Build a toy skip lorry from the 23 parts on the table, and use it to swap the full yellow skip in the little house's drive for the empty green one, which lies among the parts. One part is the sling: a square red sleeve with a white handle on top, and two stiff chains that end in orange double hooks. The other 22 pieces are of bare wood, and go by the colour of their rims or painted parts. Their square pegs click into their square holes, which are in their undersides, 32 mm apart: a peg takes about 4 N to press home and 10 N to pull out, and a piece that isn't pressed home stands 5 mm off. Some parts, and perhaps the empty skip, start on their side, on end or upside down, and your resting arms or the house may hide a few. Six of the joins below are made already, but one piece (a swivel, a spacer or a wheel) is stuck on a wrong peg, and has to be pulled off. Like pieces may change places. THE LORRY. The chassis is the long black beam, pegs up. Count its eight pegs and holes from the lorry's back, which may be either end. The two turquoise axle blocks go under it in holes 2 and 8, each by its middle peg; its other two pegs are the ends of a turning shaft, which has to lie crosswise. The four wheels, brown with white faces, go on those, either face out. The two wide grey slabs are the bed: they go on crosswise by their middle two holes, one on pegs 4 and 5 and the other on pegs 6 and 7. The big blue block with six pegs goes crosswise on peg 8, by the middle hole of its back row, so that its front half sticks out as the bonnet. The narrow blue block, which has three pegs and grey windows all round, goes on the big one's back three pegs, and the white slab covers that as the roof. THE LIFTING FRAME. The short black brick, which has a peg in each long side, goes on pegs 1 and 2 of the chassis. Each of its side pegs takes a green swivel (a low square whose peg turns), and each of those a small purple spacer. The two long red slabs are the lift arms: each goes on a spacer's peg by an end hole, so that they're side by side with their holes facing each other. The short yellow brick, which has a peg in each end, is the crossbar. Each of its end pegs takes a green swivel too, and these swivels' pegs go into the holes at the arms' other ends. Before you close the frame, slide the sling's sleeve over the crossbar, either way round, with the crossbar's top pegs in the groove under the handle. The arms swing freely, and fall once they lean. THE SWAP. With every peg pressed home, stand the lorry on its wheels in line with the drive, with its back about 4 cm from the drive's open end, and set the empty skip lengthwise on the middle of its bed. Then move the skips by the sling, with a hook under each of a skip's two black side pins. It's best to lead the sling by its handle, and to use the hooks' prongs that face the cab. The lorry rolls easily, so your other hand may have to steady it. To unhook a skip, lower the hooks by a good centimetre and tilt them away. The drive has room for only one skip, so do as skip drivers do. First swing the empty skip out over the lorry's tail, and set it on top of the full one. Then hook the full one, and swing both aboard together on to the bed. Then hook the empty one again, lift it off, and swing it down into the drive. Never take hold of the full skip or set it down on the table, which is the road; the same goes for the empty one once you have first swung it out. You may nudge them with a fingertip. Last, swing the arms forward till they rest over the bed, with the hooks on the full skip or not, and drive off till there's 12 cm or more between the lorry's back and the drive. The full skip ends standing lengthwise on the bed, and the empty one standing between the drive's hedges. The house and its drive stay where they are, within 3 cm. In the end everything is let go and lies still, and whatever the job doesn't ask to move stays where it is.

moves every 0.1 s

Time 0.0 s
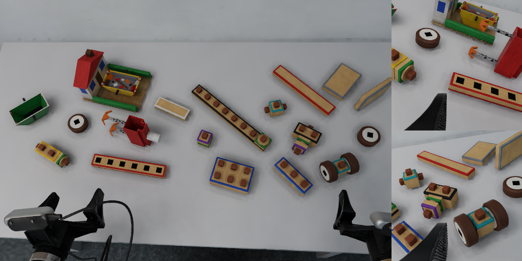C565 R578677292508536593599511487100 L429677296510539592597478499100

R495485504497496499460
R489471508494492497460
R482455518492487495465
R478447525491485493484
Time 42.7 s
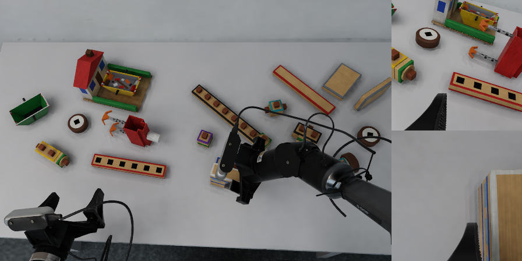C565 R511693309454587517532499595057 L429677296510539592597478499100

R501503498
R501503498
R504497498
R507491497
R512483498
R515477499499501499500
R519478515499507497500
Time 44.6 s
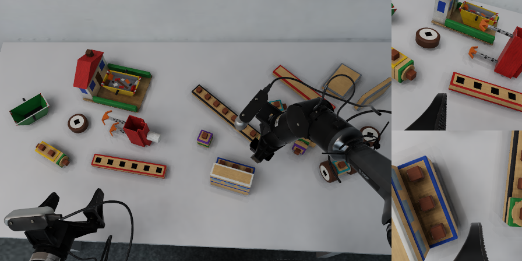C565 R529690329476595521563499577051 L429677296510539592597478499100

R513511511498506497500
R511509510498505497500
R510507509499504498500
R509507509499504498500
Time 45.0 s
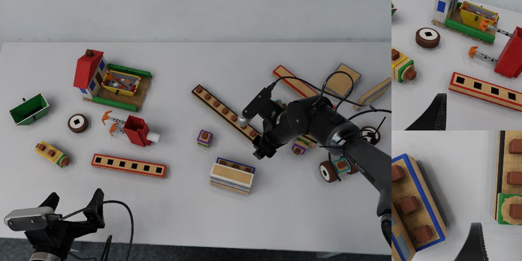C565 R531693331479596520567499574051 L429677296510539592597478499100

R509507508498504497500
R509507508498504497500
R507505506499503498500
R506504504
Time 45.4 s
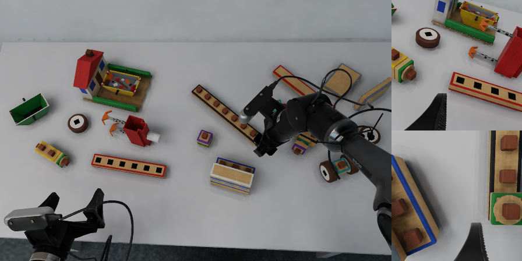C565 R533694332481596519569499573051 L429677296510539592597478499100

R505503503
R504503503
R504503503
R504503503
R504502503
R502501502
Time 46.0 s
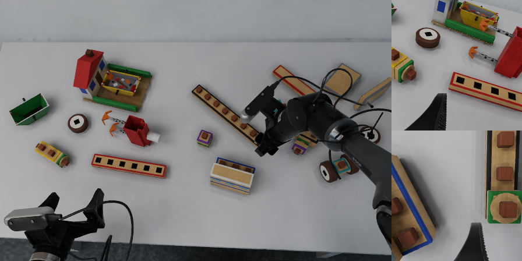C565 R534695332482597519569499572051 L429677296510539592597478499100

hold
hold
hold
R498509503
R496516504
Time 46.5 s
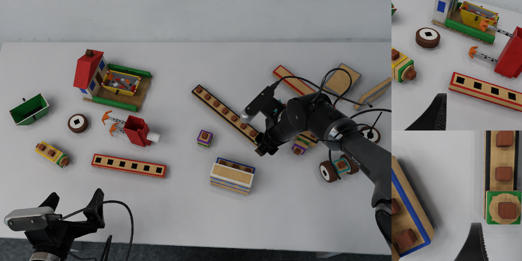C565 R534696333483597519570499572051 L429677296510539592597478499100

R495519504
R496514502
R496513500
R496513499
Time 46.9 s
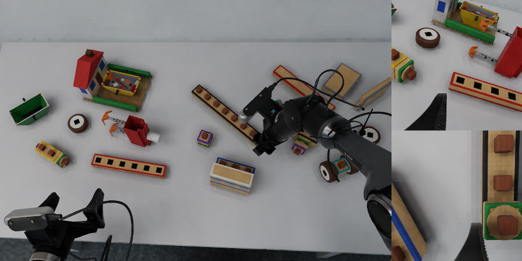C565 R533701335483597520570498571051 L429677296510539592597478499100

R496513498
R497510497
R497509497
R496509497
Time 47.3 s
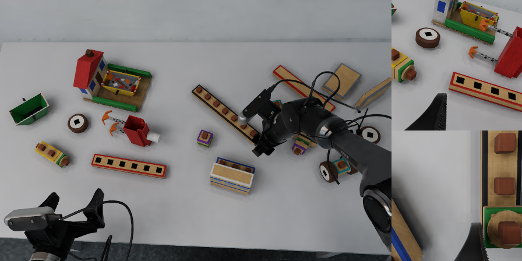C565 R534703336483597520571498571051 L429677296510539592597478499100

R496511497
R495511497
R495508496
R496505496500498500460
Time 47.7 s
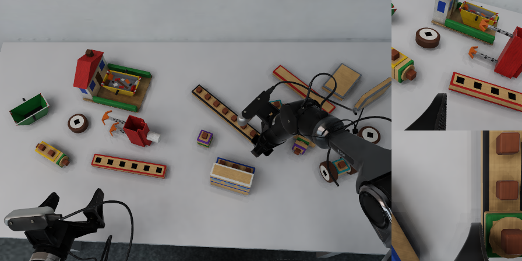C565 R533706336483597520571498571043 L429677296510539592597478499100

R496503496500498500460
R497503496499499500465
R497503496499499500471
R497503496499499500471
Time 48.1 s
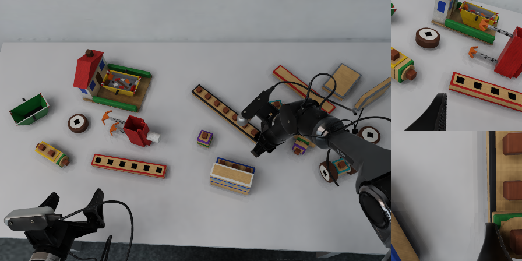C565 R533706336483597520571498571031 L429677296510539592597478499100

R497503496499499500471
R497503495
R497503496
R497503496
R497503495
R497503496
R497503496
R497503495
R497503496
R498493498
R499483501500500500490
R490474498500505504490 L504494500501504503500
R481466496501509509490 L508489500502507506500
R471463493501513514490 L511482499503511509500
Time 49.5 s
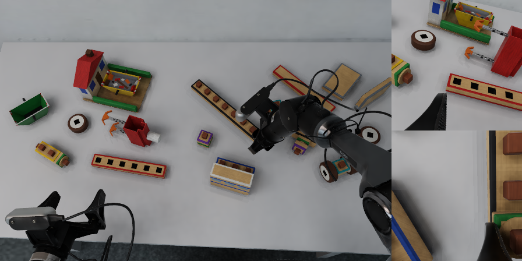C565 R530700335481596520575501567030 L430675296513538592598482494100

R465462490499516516490 L513477499503513511500
R474472492499512512490 L510483499502509507500
R474472491498511513490 L509484499502509508500
R472470489498512515490 L511482499503510509500
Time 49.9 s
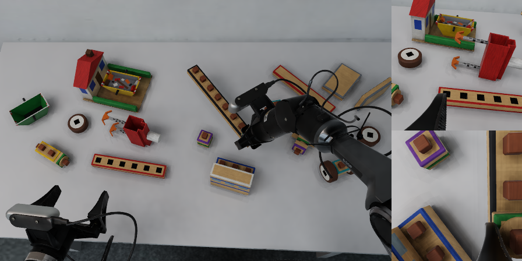C565 R522693333471593522583512554030 L434670296520536591598491482100

R476474491499509512490 L509485499502508507500
R475471489498511513490 L510484498503509508460
R472468487497512515490 L512483497503510508460
R477472490498509513490 L510486498502509506465
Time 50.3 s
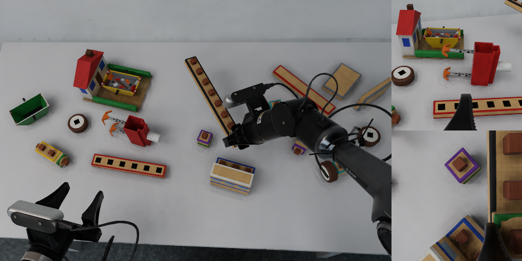C565 R514686330463590523587525542030 L437664295527534590596501471061

R476469488497510514490 L511484497502509507484
R474466486496511516490 L512482496503510507494
R478470489497509513490 L508485497503508507500
R477469487496509514490 L510485497503509507500
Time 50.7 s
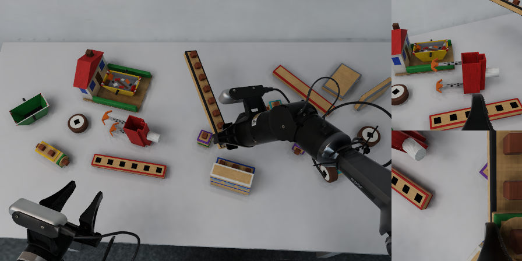C565 R508679326454585524587539530030 L440660294533533588592509462050

R475466484494510516490 L512483496503511508500
R480471487496507513490 L508487497503508507500
R479469485495508514490 L509486497503509507500
R477467482493509515490 L511485496504510509500
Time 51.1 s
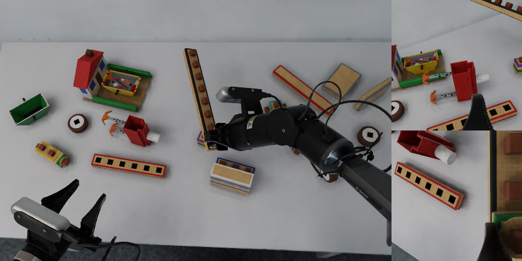C565 R501672322445581523584551518030 L444655293540532586587517453050

R474463478490511518490 L513482495505512510500
R474462477489511519490 L514481495506513511500
R475462477488511518490 L515482494505514510500
R476464476487511518490 L515483494505514510500
